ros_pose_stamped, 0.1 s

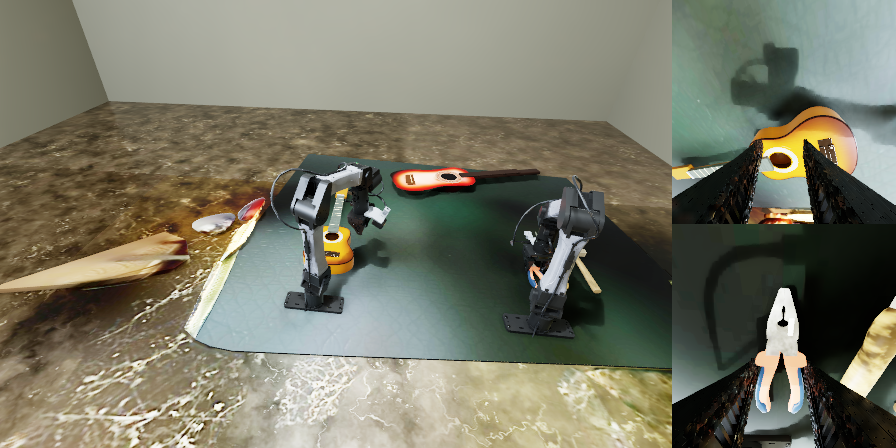R 263 -425 18, -4 -1 -100, 4 -100 1, 50. L 254 224 148, 12 -7 -99, -93 34 -13, 44. Camera -812 170 914, 81 11 -57, 14 -99 0
right_pose: {position: {x: 0.2633, y: -0.4255, z: 0.0177}, orientation: {x: 1.000, y: 0.021, z: -0.020, w: 0.004}}
right_gripper: {position: 0.0500}
left_pose: {position: {x: 0.2537, y: 0.2242, z: 0.1484}, orientation: {x: -0.571, y: 0.818, z: -0.061, w: 0.030}}
left_gripper: {position: 0.0441}

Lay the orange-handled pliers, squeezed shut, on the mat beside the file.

right_pose: {position: {x: 0.2696, y: -0.4296, z: 0.0166}, orientation: {x: 1.000, y: 0.014, z: -0.007, w: 0.003}}
right_gripper: {position: 0.0089}
left_pose: {position: {x: 0.2539, y: 0.2240, z: 0.1484}, orientation: {x: -0.571, y: 0.818, z: -0.061, w: 0.030}}
left_gripper: {position: 0.0440}
